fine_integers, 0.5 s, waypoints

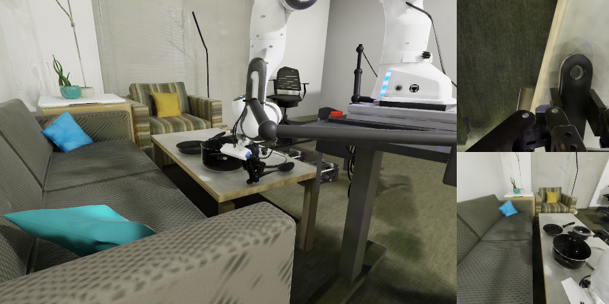R 393 212 25, -2 -20 -98, 100 -2 -2, 25. Camera -296 935 449, 73 -62 -30, -64 -76 0
39316,21247,2518,21500,21031,-2340,2492

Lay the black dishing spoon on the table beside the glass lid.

40103,21370,1888,21703,20785,-2127,5804
